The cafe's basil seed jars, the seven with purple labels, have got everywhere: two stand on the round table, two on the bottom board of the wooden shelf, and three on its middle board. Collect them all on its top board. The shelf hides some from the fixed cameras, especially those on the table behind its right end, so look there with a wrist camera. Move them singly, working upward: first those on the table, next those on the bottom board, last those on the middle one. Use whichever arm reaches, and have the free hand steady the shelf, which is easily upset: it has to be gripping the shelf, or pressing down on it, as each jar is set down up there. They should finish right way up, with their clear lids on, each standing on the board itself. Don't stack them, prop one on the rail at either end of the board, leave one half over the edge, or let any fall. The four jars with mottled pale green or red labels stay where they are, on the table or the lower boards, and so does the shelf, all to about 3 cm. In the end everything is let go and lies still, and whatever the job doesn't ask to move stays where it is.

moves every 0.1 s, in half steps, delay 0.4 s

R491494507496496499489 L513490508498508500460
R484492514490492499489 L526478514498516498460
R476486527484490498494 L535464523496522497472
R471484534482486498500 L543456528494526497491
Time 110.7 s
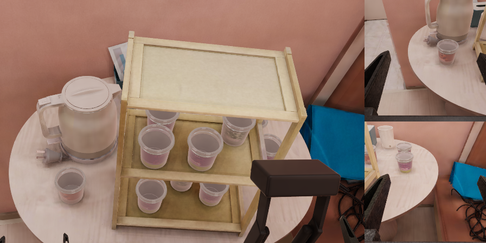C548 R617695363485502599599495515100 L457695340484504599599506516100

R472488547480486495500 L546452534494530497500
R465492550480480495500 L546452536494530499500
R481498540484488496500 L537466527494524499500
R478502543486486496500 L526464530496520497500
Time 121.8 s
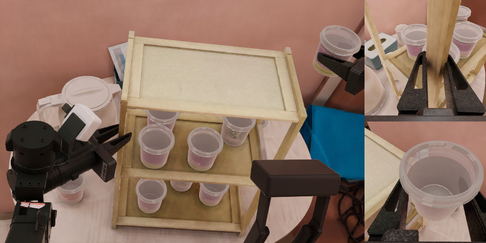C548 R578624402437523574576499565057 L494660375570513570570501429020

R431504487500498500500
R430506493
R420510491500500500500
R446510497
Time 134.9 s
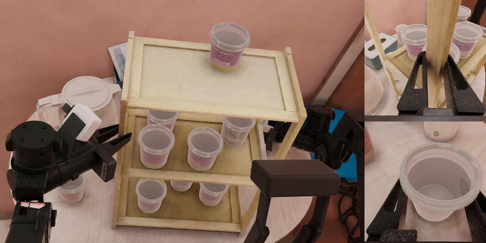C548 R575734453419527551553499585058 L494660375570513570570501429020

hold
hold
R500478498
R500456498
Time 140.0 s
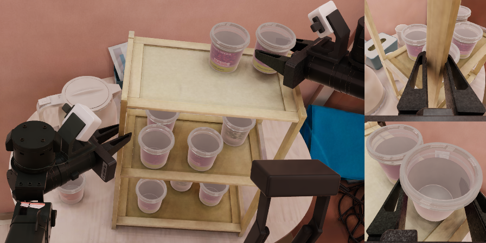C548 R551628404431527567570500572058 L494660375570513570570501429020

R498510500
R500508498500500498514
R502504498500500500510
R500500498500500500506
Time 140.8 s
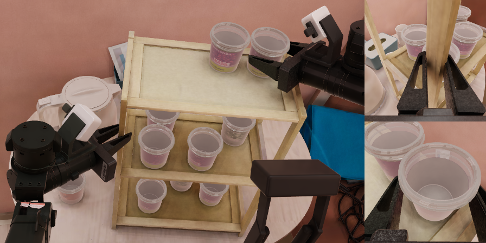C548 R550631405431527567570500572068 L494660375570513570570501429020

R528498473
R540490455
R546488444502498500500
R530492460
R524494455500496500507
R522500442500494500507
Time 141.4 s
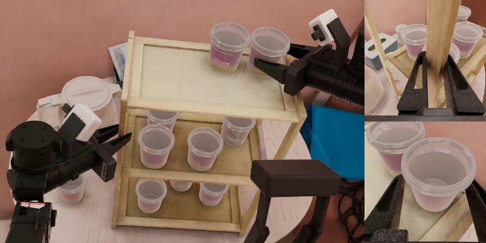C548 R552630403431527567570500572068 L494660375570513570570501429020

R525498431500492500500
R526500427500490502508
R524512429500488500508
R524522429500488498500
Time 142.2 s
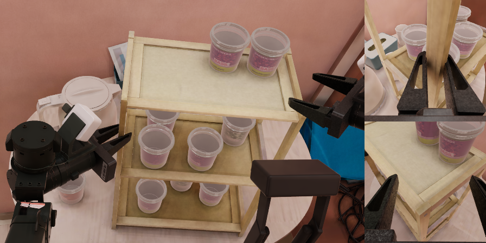C548 R564629378426525562564499577082 L494660375570513570570501429020

R511538463498490498500
R506544471498490498500
R502556470498492498500
R503574462497490494500
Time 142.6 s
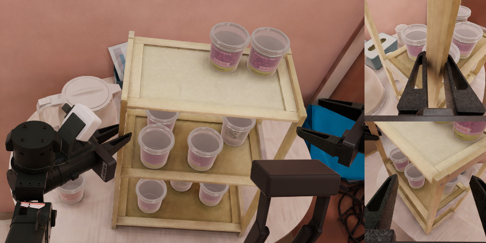C548 R567635369423527558560499580082 L494660375570513570570501429020

R502550472497492496500
R495548477499494496500
R489558478498494498500
R486576472497490496500
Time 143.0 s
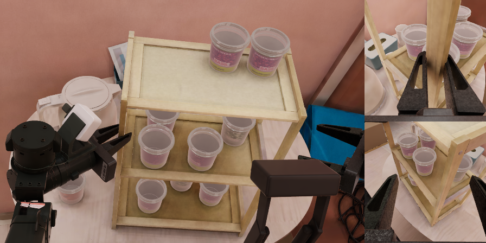C548 R568645363420529553555500583082 L494660375570513570570501429020

R492556483499494494500
R486550486499496496500
R476554487498496498500
R470572484497496494500
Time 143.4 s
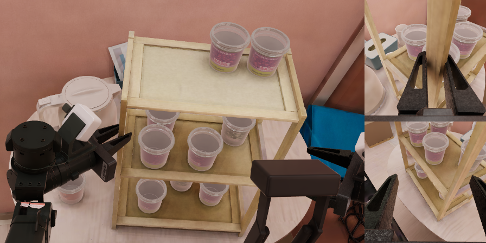C548 R567655358418531549551500586082 L494660375570513570570501429020

R479556489497498494500
R477552493499498494500
R469556494
R461570493499498494500
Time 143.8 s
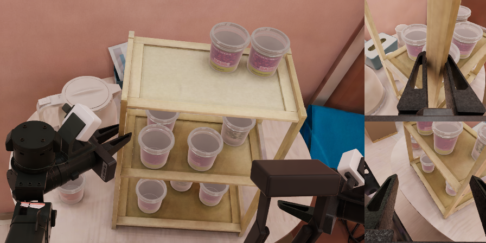C548 R563665355417533546549500587082 L494660375570513570570501429020

R476556495497498492500
R474548500497498496500
R463550505498500498500
R457566506499500494500
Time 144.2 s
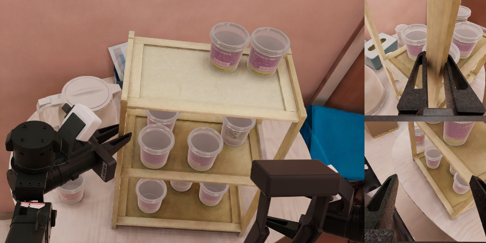C548 R557675354418535545548500588082 L494660375570513570570501429020

R473554502499500492500
R475548509
R464548515498502498500
R457566518497502494500
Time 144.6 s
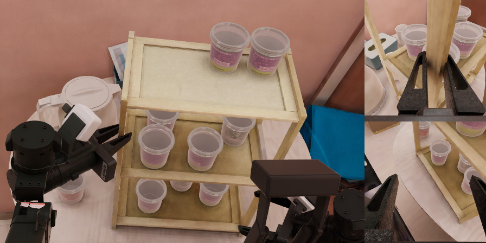C548 R550685353418537543547501588082 L494660375570513570570501429020

R474550513499502494500
R474544517501504496500
R465546521
R456562524499506496500
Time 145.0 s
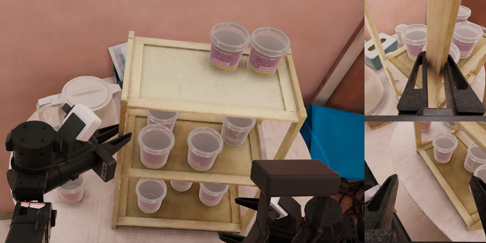C548 R543694355419539543547501588082 L494660375570513570570501429020

R476548517499504496500
R473542519500506498500
R464544525502510502500
R458562527500510498500
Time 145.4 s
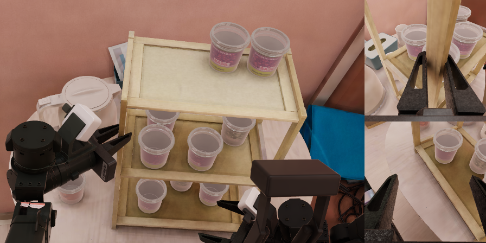C548 R537701358420539545549501587082 L494660375570513570570501429020

R473544519500506498500
R471536522502512502500
R464534529501518504500
R462546527500516502500
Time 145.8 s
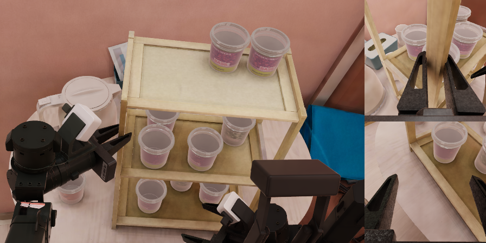C548 R531711362422540548552500585082 L494660375570513570570501429020

R478528515500508500500
R484516516502508502500
R483512522503512504500
R481518524502512502500
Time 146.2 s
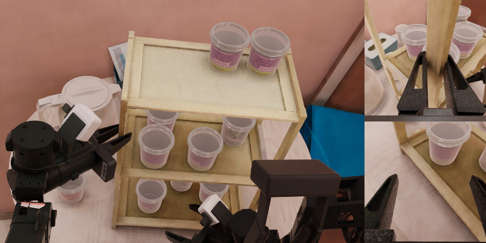C548 R524721367427540556561500580082 L494660375570513570570501429020

R485518518500510500500
R492508513500508500500
R492506511502506502500
R492506513502506502500
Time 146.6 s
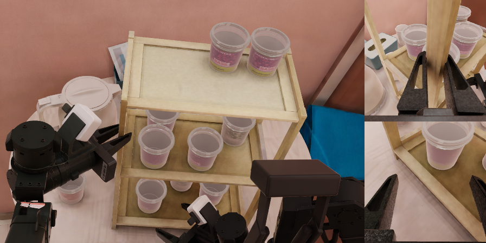C548 R520724370430538561566500575082 L494660375570513570570501429020

R494510513
R494506515500506500500
R494508515500508500500
R494504511
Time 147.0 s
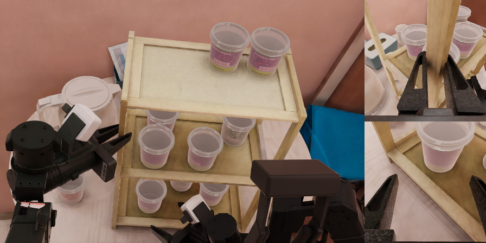C548 R518727373433538564569500572082 L494660375570513570570501429020

R499504506
R499502504
hold
hold
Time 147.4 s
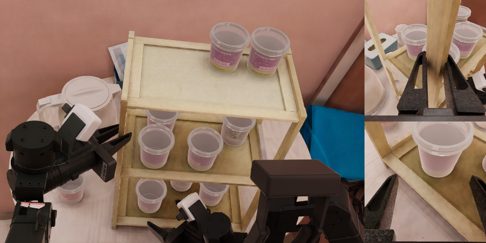C548 R516727375435537567572500570082 L494660375570513570570501429020

hold
hold
hold
hold
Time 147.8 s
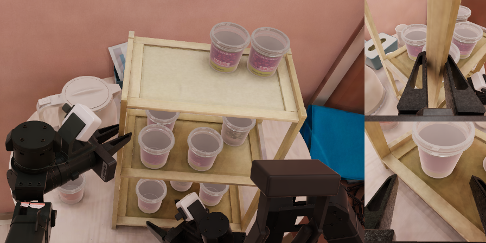C548 R516728375436537567572500569082 L494660375570513570570501429020

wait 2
R492502513
R482504528
R475506535
R473504535
R481502520
R483500518
R481502518
R481504520
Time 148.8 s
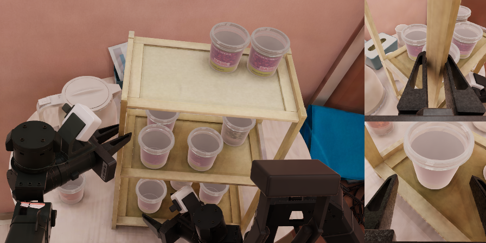C548 R514729380436537568573501568082 L494660375570513570570501429020

R484502516502500500491
R486502512502498500491
R489500509500498500495
R495500505500500500476
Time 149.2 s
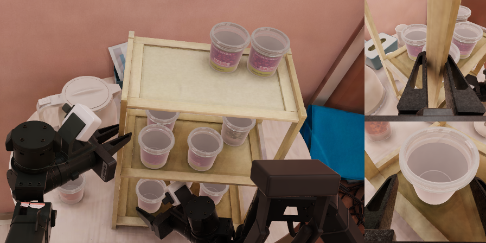C548 R510729384436537568573501568082 L494660375570513570570501429020

R498498500500500500476
R498500498500498500488
R498500498500498500494
R498500498500498500494
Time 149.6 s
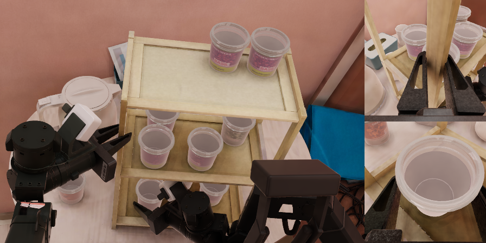C548 R507730387437537568573500568068 L494660375570513570570501429020

R498500498500498500494
R498496498500500500504
R498494498
R498488498
R500484498
R500486498
R498490498
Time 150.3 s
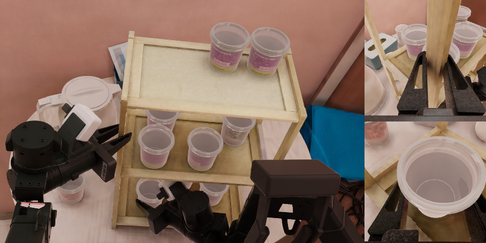C548 R507730387437537568573500568056 L494660375570513570570501429020

R498496498
R498496498
R498496500
R500496500
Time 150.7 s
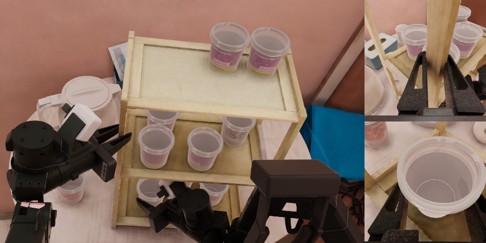C548 R508728387437537568573500568056 L494660375570513570570501429020

R498496500
R498496498
R498496498
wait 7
R502498484500492500500
R506498469502486500500
R512498455500484500500
R515498452500482500500
R517494446500478500500
R522494442500478500500
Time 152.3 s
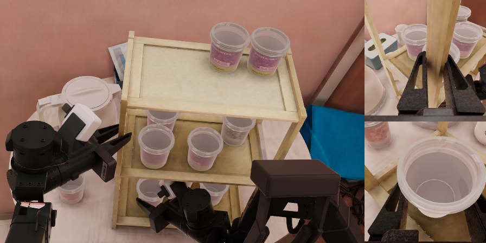C548 R508727386435537567572500570056 L494660375570513570570501429020

R529486437500476498500
R535482436498474498500
R529482449498480500500
R541462449500480498500
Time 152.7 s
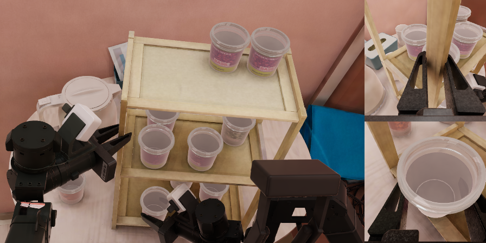C548 R510726378428536559563500577056 L494660375570513570570501429020

R555440439500476498500
R562410448500480502500
R564402462500486502500
R563396480500492502500
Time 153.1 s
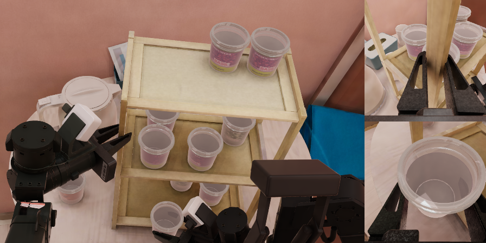C548 R516723365419537545549500587056 L494660375570513570570501429020

R562394490
R559390500
R560386506
R559386512
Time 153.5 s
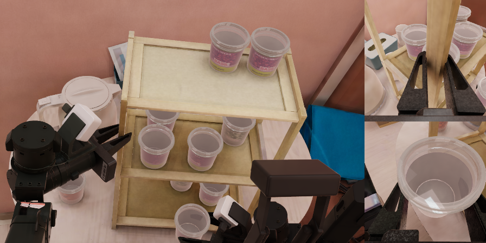C548 R528706356415538536538500592056 L494660375570513570570501429020

R558386516
R555384513
R553382511501502504500
R544378502
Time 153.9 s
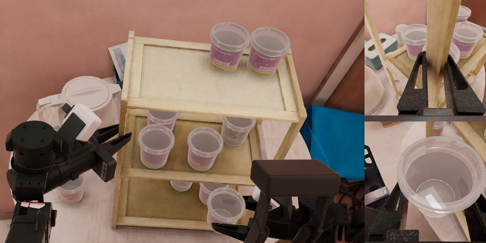C548 R540686355414538534536500593056 L494660375570513570570501429020

R537376495
R525376493502502502500
R515376490
R502384502499502504500
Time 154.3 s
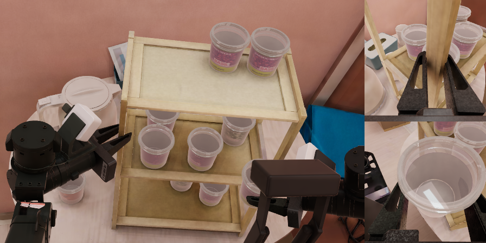C548 R550668357414538534537500593056 L494660375570513570570501429020

R494394517499506504500
R489410551501514504500
R488420577501520504500
R494456586500522502500
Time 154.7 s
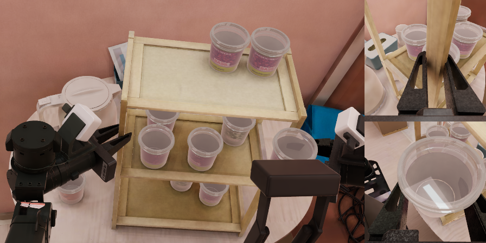C548 R557642356414537536538499592056 L494660375570513570570501429020

R501486579500520500500
R506506563500516498500
R497510550500510498500
R490512541500506498500
